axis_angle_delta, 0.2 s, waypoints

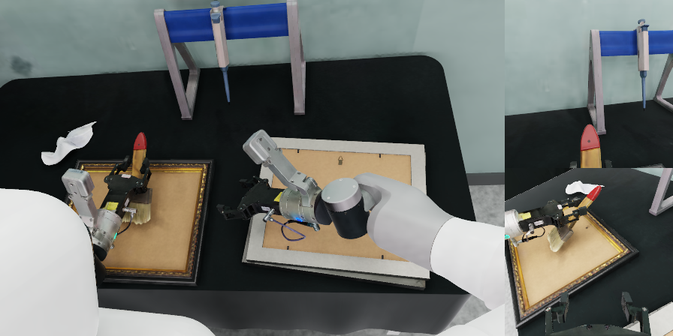R 396 -30 103, 31 83 -47, 86 -45 -23, 68. L 473 201 90, 98 -12 -16, -12 -99 0, 36. Camera 11 -208 875, 50 17 -85, 9 -99 -14

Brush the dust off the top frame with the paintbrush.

right position: 0.0 0.0 0.0; rotation: 0.35 0.38 -0.86 0.9; gripper: 6.9
left position: 3.6 0.3 0.4; rotation: 0.02 -0.95 0.30 1.6; gripper: 0.0
